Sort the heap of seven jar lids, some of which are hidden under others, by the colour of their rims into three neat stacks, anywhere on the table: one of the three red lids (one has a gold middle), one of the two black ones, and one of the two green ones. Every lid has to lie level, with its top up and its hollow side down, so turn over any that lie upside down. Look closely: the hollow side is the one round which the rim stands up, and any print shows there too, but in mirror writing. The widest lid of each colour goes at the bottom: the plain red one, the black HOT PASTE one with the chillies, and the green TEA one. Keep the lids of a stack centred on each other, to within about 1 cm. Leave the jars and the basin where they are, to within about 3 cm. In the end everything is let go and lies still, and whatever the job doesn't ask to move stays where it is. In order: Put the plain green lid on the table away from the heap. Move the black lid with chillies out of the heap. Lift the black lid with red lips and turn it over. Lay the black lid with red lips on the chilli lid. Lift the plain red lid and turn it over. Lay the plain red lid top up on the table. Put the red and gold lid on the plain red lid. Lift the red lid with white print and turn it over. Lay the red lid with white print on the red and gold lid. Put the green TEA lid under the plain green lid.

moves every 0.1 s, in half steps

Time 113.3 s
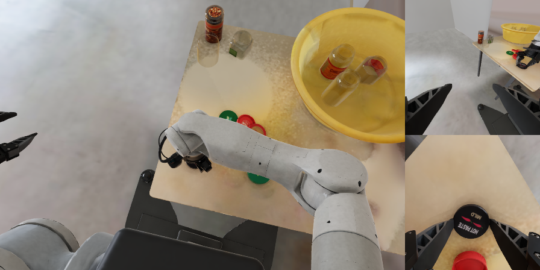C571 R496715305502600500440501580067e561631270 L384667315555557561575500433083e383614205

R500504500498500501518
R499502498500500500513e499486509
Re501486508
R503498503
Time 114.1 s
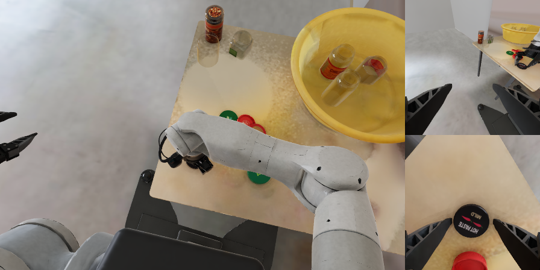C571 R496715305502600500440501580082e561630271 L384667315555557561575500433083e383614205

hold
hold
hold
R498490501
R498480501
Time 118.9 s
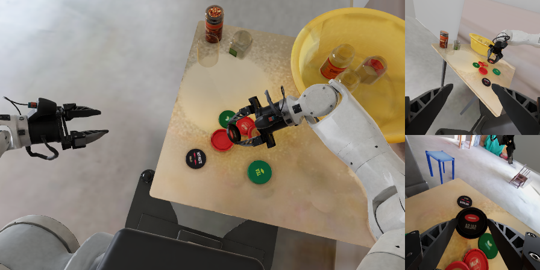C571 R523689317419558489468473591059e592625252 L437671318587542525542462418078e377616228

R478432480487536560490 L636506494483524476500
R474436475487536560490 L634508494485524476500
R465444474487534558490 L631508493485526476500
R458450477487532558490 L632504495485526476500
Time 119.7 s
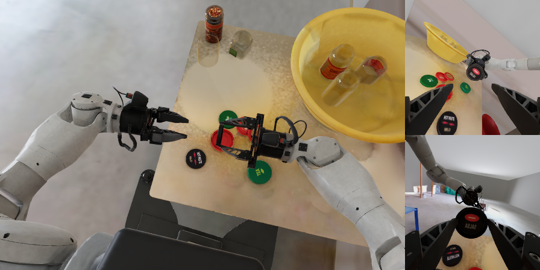C571 R512674311402500520520484597059e596635232 L493673314598509485494436424078e395641255

R500492506 L593502492489516483500
R500492506 L566502493492512488500
R499492504 L530502500496506495500
R499492504 L511500500
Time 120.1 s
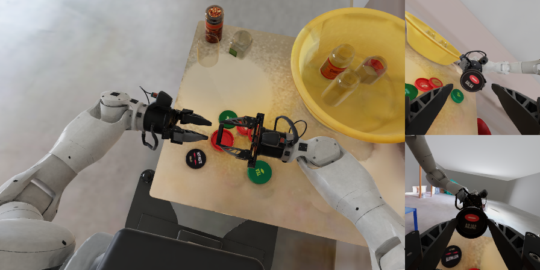C571 R512674311402500521520484597059e596635231 L504673312597500477483433428078e405648261

R499494504
R501496502
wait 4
L521500493498498494500
L541500485498498488500
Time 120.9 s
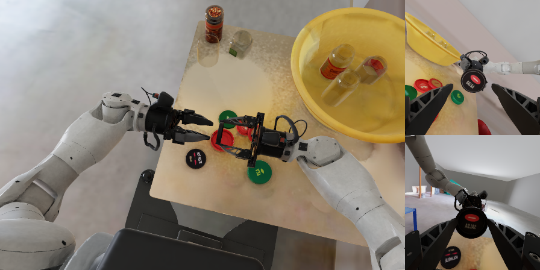C571 R511673311402499521520483596059e596635231 L507673312598498478482433428078e406649261

L541500485497500491500
L529502492
L520500497500500500492
L516498496500500500492
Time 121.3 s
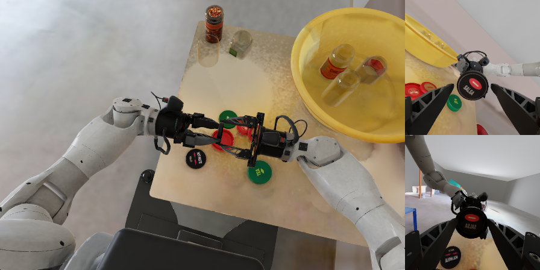C571 R512673311402499521520483596059e596635231 L512673310597495478481433428073e410651260

L508498497500500500474
L504500499500500500478
L502500499500500500487
L501500497498500501490
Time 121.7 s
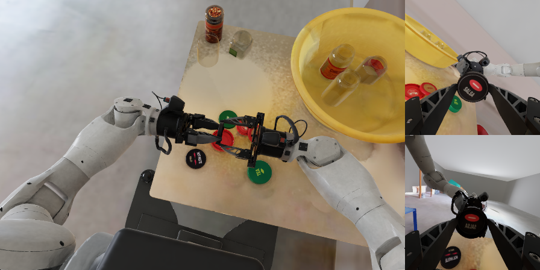C571 R512673311402499521520483596059e596635231 L513673310598495479481433428059e410651260

L501500497498500501490
L501500497499500498490
hold
hold
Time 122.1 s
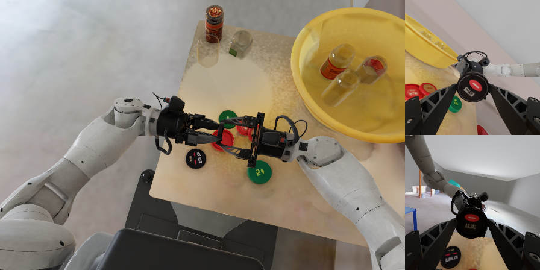C571 R512673311402499521520483596059e596635231 L513673310598495479481433428059e410652260

hold
hold
R501500502500500500519
R501500502500500500519
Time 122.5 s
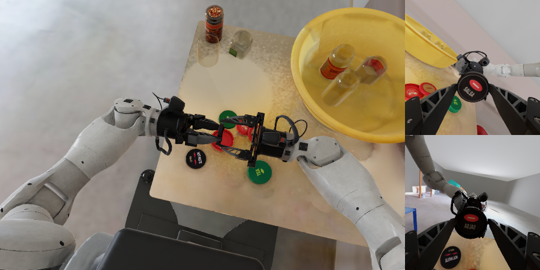C571 R512673312402499521520483596069e596635231 L513673310598495479481433428059e410652260

R506500500500500500513
R511502496
R551502488 L491504499508506510490
R586504480 L482508496516512520490
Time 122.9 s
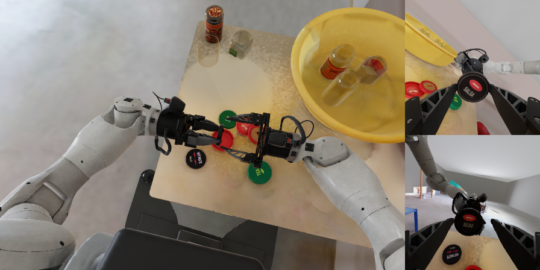C571 R518672310402498520520483596076e598633230 L512674309597500475481435427059e409650261

R621516476496502484500 L468516493531520533490
R630522470493500475500 L460524484542526545490
R634520471493502469500e532460459 L459526487543528548490
R630520472495502468500e526464461 L464530488543530548490
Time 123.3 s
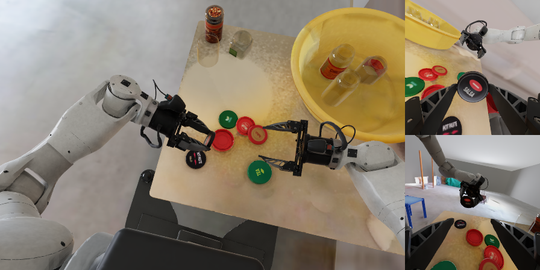C571 R544676305404517520518483597076e604625223 L504680306585538464485451414059e402642268

R606518475495502474500 L468538488543530548490
R581516482494502479500 L471540491544530546490
R543508489496500489500 L478542491542530546490
R519504495 L481544494543530548490
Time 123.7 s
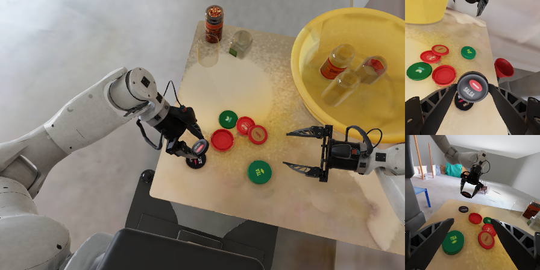C571 R557678302406528521517484597076e607621220 L498690305556576466479473406059e402635275

R505502496 L486544497542532546490
L490546497542532546490
L493546498542530546490e542472557
L495546498542530546490e553470559
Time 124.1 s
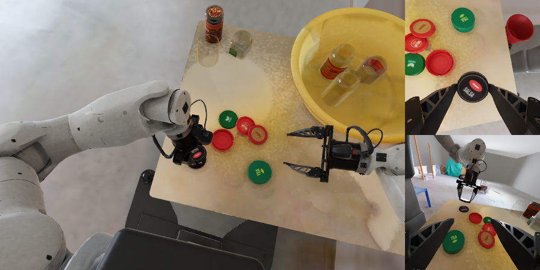C571 R557678301406528521517484597076e607621220 L495700304520597485464493407059e409631285

L495538504536524540490
L498530501528520530490
L498518505517512517490
L499508503507506508490
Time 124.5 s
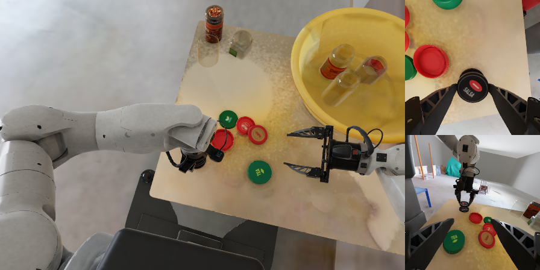C571 R558678301406528520517484597076e607621220 L495706304501600500454500411059e418628292

L498502507
hold
L498500505
L498500505
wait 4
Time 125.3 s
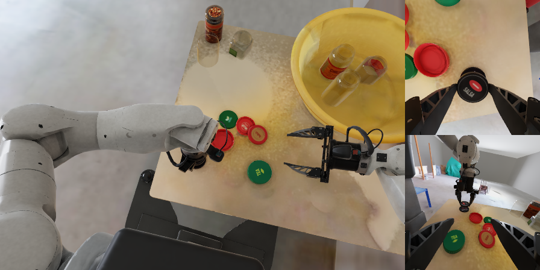C571 R558678301406528520517484597076e607621220 L495706304500600501454501411059e418628293

L499512498
L501524496
L500530494
L501528496
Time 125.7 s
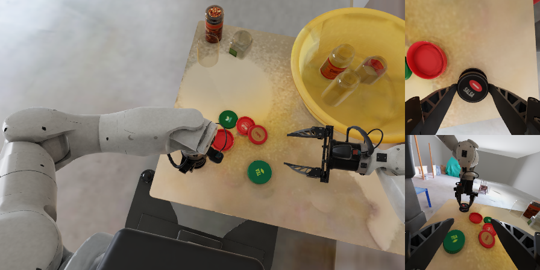C571 R558678301406528520517484597076e607621220 L494710305500600501454501411059e418630292

L501520497
L501514497
L501508497500500500515
L501504496500500500515
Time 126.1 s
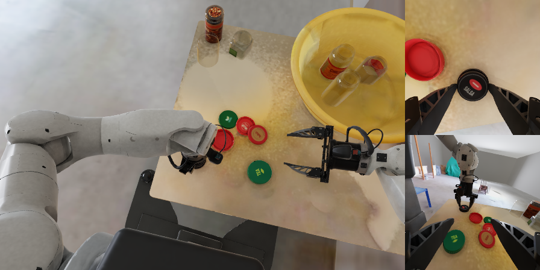C571 R558678301406528520517484597076e607621220 L494712305500600501454501411067e419631291

L503502497500500500511
L503502497
L501502497
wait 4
L501490497
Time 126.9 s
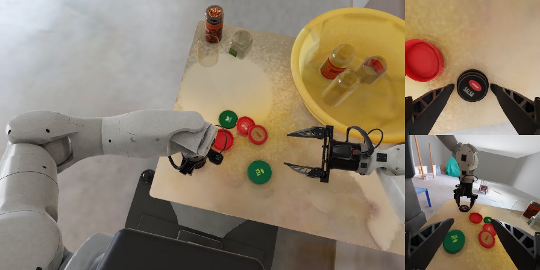C571 R558678301406528520517484597076e607621220 L495712304500600501454501411073e419631291

L499480498
L512456510499506498510
L525438521499512498510
L558446543499520498506
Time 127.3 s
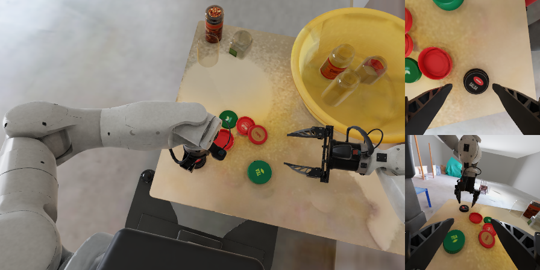C571 R558678301406528520517484597076e607621220 L498704307500600500448500414082e422627295

L580464558500526500500
L581492565500524500500e589472534
L571510562498520501500e585476525
L542520545501514502500
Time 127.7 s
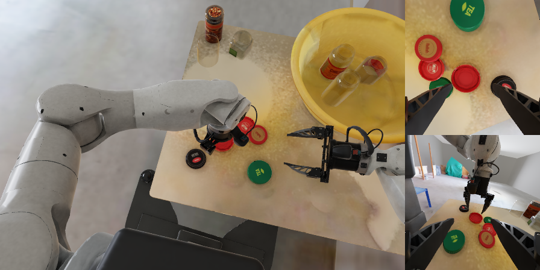C571 R558678301406528520517484597076e607621220 L514703317501600500434500425082e437623300

L522522526501508502500
L505516509
L503504503
hold
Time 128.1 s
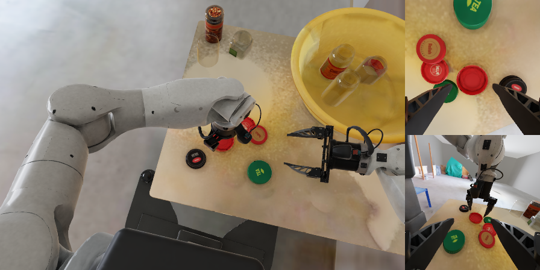C571 R558678301406528520517484597076e607621220 L516705320500600500432500426082e441623300

hold
hold
L500520500
L502542499
L499546496
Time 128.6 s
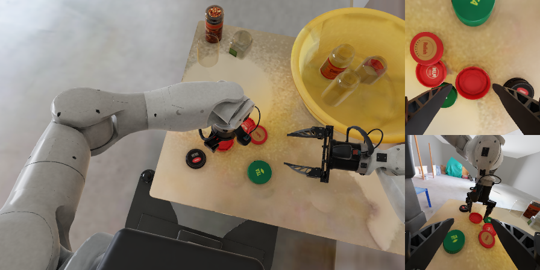C571 R558678301406528520517484597076e607621220 L516710320500600500432500427082e442625299

L497534499
L498520501
L500514500
L500508500500500500482
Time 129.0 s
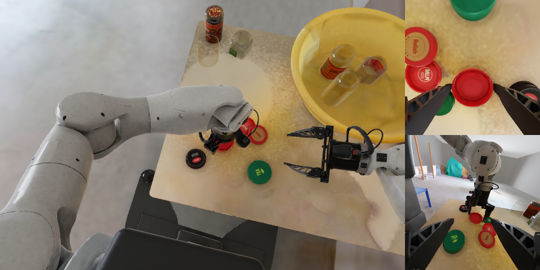C571 R558678301406528520517484597076e607621220 L516714320500600500432500426079e443627299

L500504500500500500482e500490506
L500502500500500500489e500488506
L498502501500500500491
L498502501500498500491
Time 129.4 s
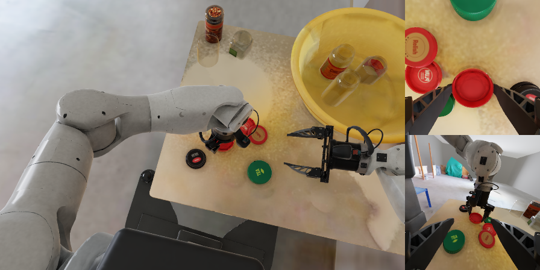C571 R558678301406528520517484597076e607621220 L516714320500600500432500426073e444626299

L497500499500498500491
hold
hold
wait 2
R494498502500500500506 L500490500
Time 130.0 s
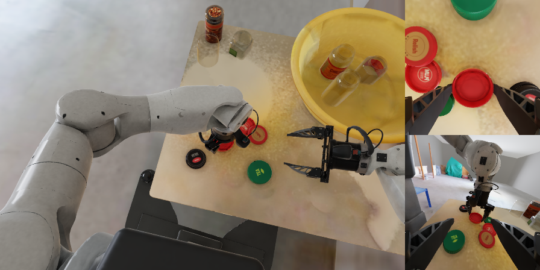C571 R558678301406528521517484597078e607621220 L516714319500600500433500426073e443625299

R489496504501500502506 L500478500
R474494505502500506500 L501456502495496493490
R463492509503500508500 L503440501490492489490
R454492508502500510500 L503440503474478475490
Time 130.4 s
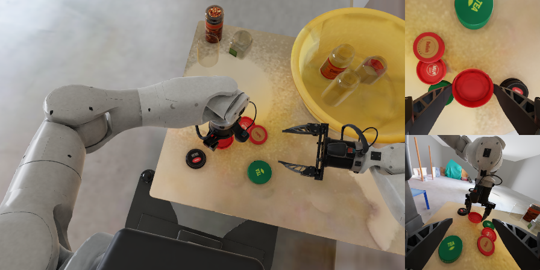C571 R553677303406525522518483597082e606622220 L516705319506599492437498423073e438624300

R453492506502500510500 L506446498459468464490
R451494505502498510500 L494452502455462459490
R451494507502498510500 L497452499455462459490
R452496509502500510500 L492454496456462461490
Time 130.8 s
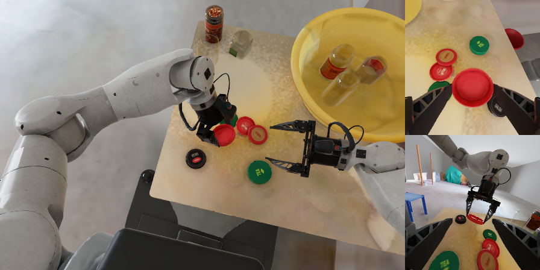C571 R544675305404518522519483597082e605624222 L516695317539586467457486411073e425628295

R453496506502500510500 L490454495456464461490e441522466
R451496505502498510500 L485454495456464461490e443522461
R451496507502498510500 L486456497456462461490
R451496507502500510500 L485458493456462461490
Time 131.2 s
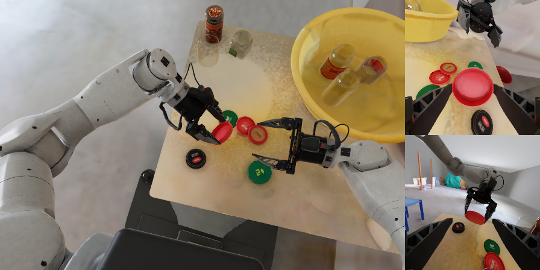C571 R535674307403511522520483597082e602628224 L513685315571557458474466410073e414633286

R453498506502500510500 L481458490456462461490
R451498505502498510500e479532506 L485458486456464461490
R451500507502498510500e477534506 L488458483456464461490
R457498509502500510500 L496464484459468464490
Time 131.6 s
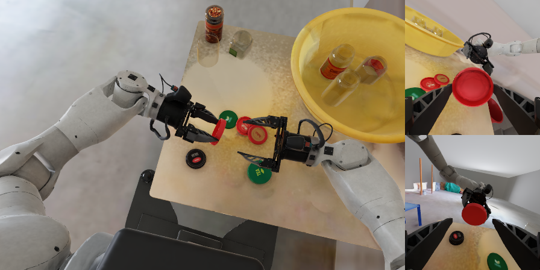C571 R525673308402504521520483597082e599633225 L511676313592520467484443419073e406640274

R461500510502502510500 L505470485463470467490
R470500506503502508500 L512480492475480477490
R478502504 L510490492487490488490
R488502502 L507490502495494493490
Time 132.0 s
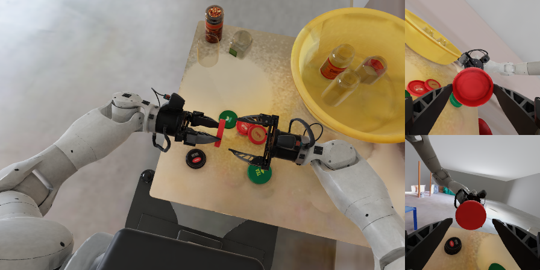C571 R520673310402500522522483596082e596636226 L512673311597502478485433427073e404644266

R493500498 L503496501
L503496503
L503496501
L501496502
L501496502
L501496502
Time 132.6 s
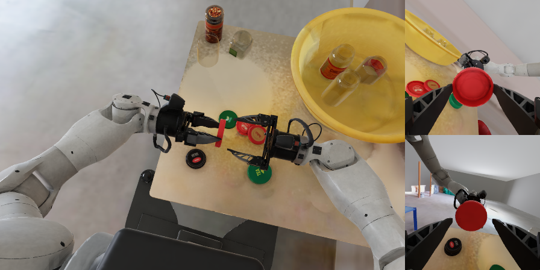C571 R520673310402500522522483596082e596636226 L512673311598501478485433427073e404644266

hold
hold
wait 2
R481502505
R461502510500498500500
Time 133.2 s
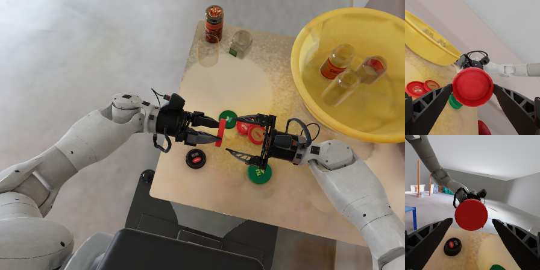C571 R518674310402500522522483596082e596637227 L513673311598501478485433427073e404644266

R456496507
R467494510
R479496506
R484498504
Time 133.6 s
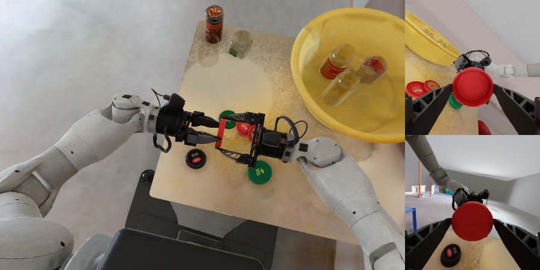C571 R512674311402500521521483596082e594639229 L513673311598501478485433427073e404644266

R492498503500500500482
R497498503500500500482
R497498499500498500489
R497498499500498500489
R497498499500498500489
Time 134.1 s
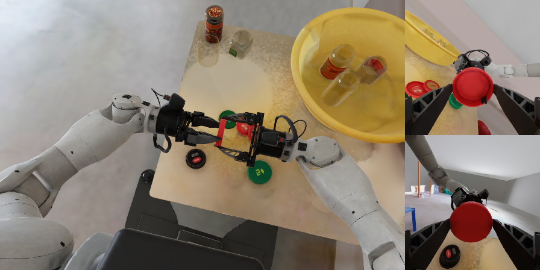C571 R511674312402500522521483596075e593639229 L513673311598501478485433428073e404644266

hold
hold
hold
hold
L500502500500500500514
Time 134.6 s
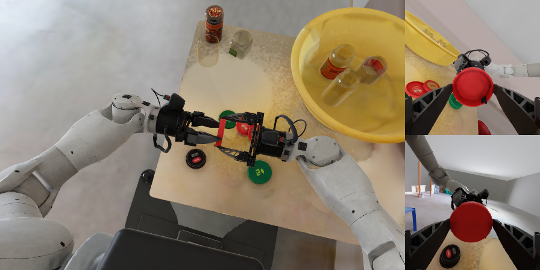C571 R511673312402500521521483596075e593639229 L513673311598501478485433427074e404644266

L498502501500500500511
L492502503500500500508
R503500503 L488500502
R511508502497502486490 L449500512
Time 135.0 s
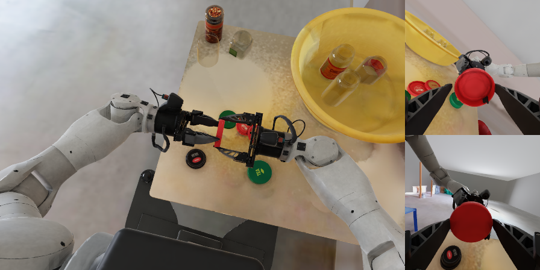C571 R511674311402502521520484597075e594638229 L510672311598501478484433427082e403643266

R518516504495502474490 L415500518
R527528503491500452490 L384510527502500512500
R530540502488500436490 L373516526503500520500
R527540503488498432490 L367516533504500524500
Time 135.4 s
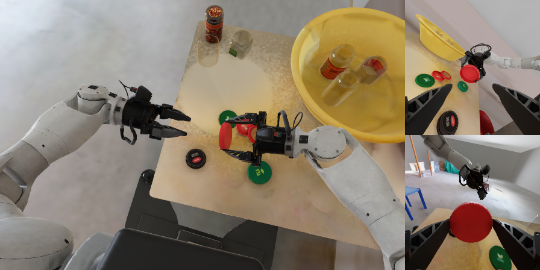C571 R516682312410539519515486598075e599631230 L487674317597510478490434426082e394635265

R520542501488498432490 L368518530504500524500
R513544502488498432490e495492534 L375518530504500524500
R511546502488498432490e483504547 L382518527504500524500
R503544503487500435490 L418512519504498516500
